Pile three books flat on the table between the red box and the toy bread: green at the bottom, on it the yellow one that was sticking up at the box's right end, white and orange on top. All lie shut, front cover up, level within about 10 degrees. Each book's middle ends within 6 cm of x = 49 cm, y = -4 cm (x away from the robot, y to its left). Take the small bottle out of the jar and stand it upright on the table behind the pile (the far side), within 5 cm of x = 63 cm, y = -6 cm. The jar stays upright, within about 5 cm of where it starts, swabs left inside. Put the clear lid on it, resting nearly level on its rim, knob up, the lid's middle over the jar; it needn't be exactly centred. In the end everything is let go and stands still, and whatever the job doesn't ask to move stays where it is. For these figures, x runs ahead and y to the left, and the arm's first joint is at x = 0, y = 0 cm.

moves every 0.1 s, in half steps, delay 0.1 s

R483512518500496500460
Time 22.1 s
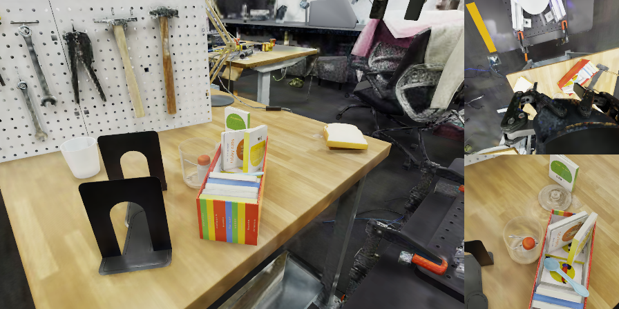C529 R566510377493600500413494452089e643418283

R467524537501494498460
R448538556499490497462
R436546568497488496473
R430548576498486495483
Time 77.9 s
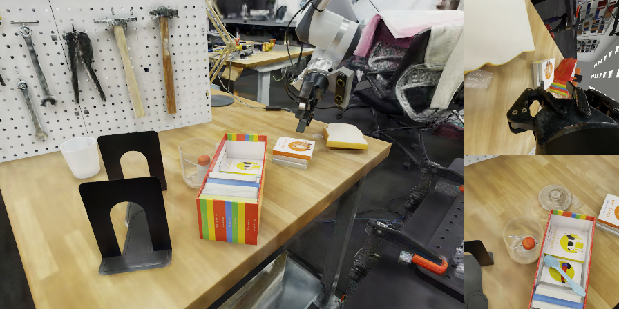C529 R544573427459553426477415452061e594459388

R460414465540502455500
R442442439539502457500
R437468428534502462500
R439488427530502464500
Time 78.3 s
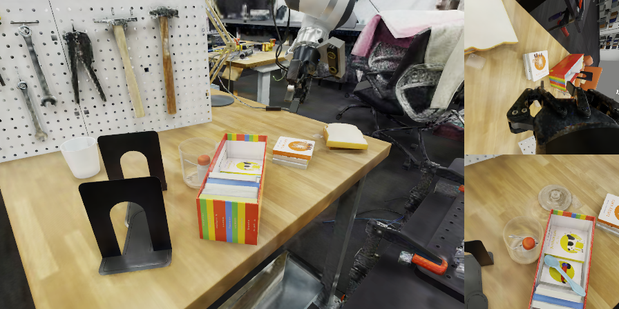C529 R535562426467572439463430438061e589442377

R471500448521502473500
R471504457520502475500
R465504463520504475500
R450504462523504474500
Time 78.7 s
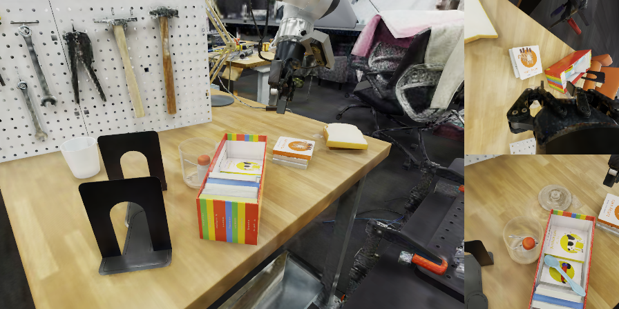C529 R525561417475582448455443431061e584433366

R455500469519502476500
R448498466521502477500
R444500465522504476500
R436500463526504473500
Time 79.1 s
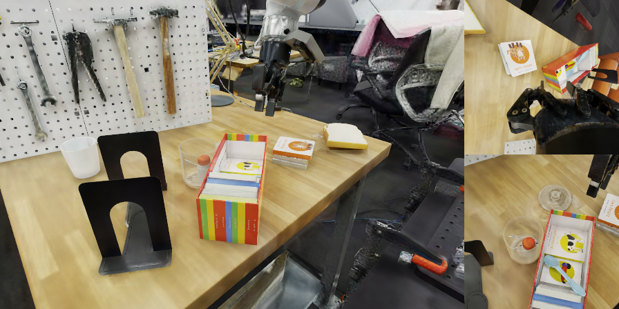C529 R516561411482588457449454427061e580430359

R448500470521504477500
R443500467521504477500
R442500469523504478500
R436502468527504476500
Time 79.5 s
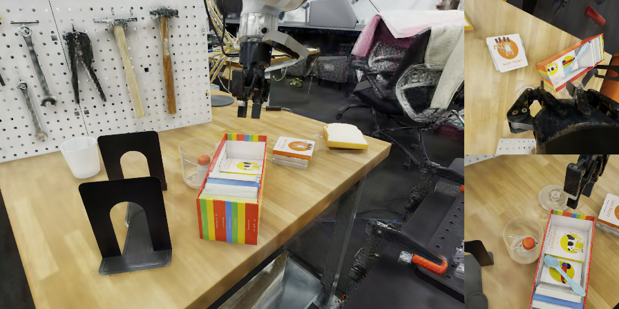C529 R505561404490594467444467424061e575428352

R447500476522504480500
R442500473523504478500
R437500478524504476500
R430500478527504476500
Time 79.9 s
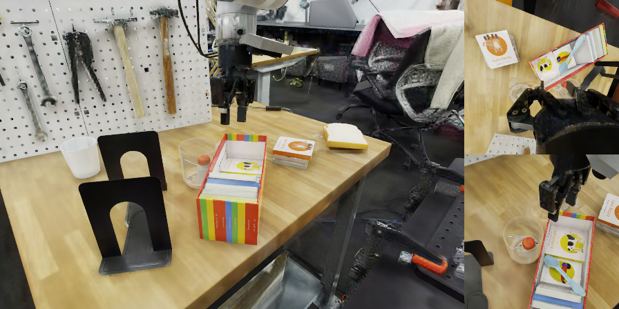C529 R498562398497597475441478422061e572428348

R434502488524504481500
R436510493520504484500
R444518502516504486500
R450522509514504487500
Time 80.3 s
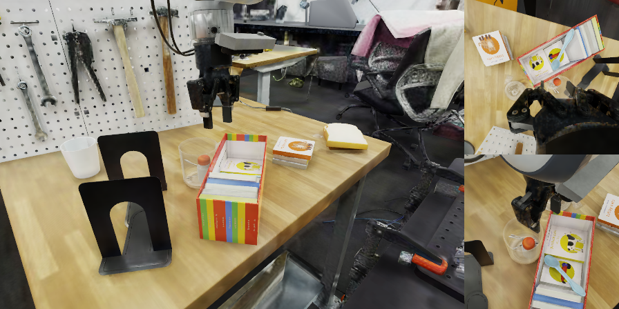C529 R488560391504599484439490422061e567429342

R453522511511502488500
R458520511510502490500
R464518512510500490500
R468514513508500489500
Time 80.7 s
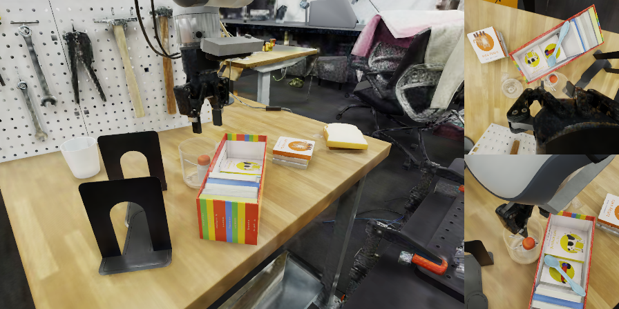C529 R483562389505599487438493422061e564431341

R471514512508500489500
R472512510508502489500
R473512508508502489500
R478512511507502488500
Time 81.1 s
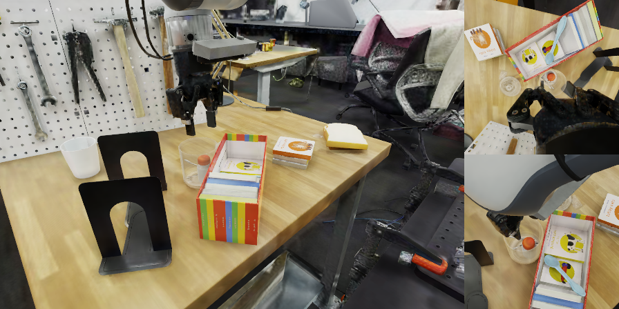C529 R481562389506599489438495422061e563432341

R484512512506500489500
R489510517506500489500
R493510517506500489500
R493510517505500491500
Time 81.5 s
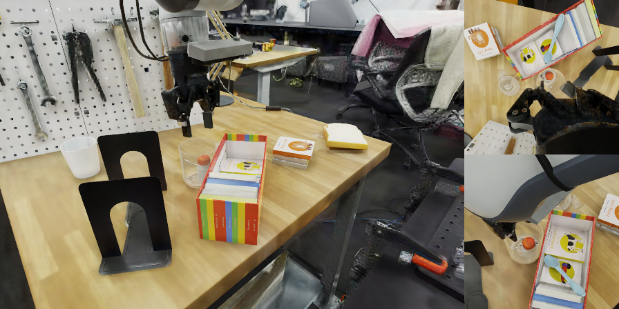C529 R479562388507599489437496422061e561433340

R492508514505500491500
R488508514504500493500
R487504511
R486498509
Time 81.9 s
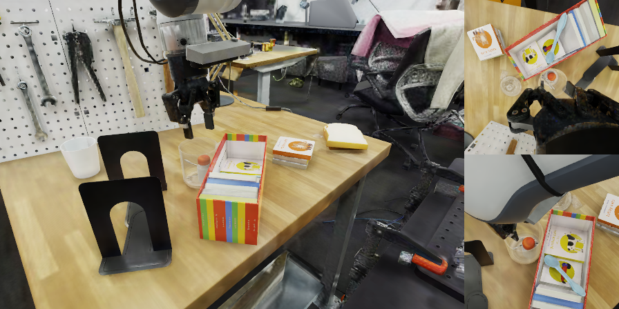C529 R480564389510599491437499422061e560435341

R493496505
R496494503
R502496501
R504498497
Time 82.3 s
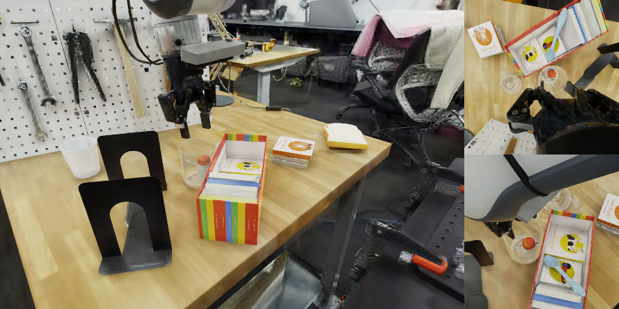C529 R478564391511599491437500422061e559436341

R504498497
R505498496
R505498496
R505498496
R505498496
R505498496
R505498496
R506514494500500500480
R506530494500500500480
R506544492501502503483
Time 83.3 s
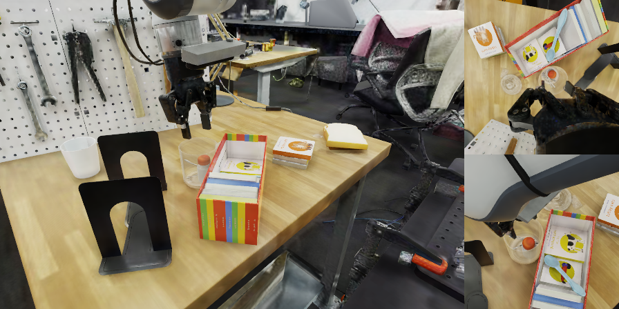C529 R479565390512599491437500422047e558436341

R501556494501502503494
R495548497
R492548498
R489546499502502505500
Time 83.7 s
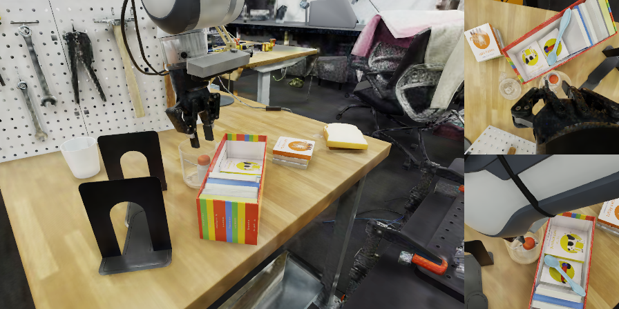C529 R481570389513599491437501422041e558437341

R488544501502502505500
R487534500502502505500
R487532500502502505500
R487528500501504507500
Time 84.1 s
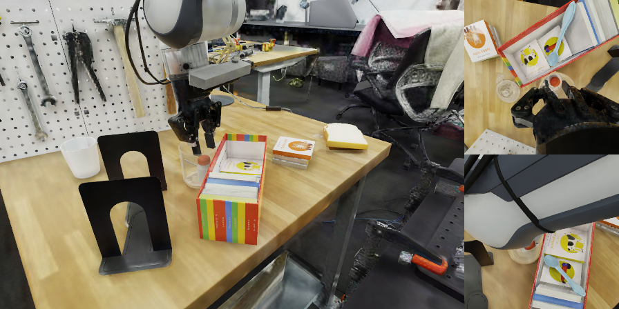C529 R482574389513599491438501422041e556439342

R487530500501504507500
R488530501501504507500
R489532499499504506500
R489530499500504504500
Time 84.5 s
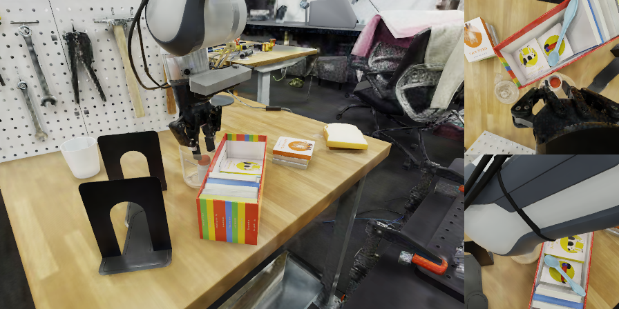C529 R482577388513599492438502422041e556440342

R488524501499504506500
R486520501499504506500
R486514501499504506500
R486512501499504506500
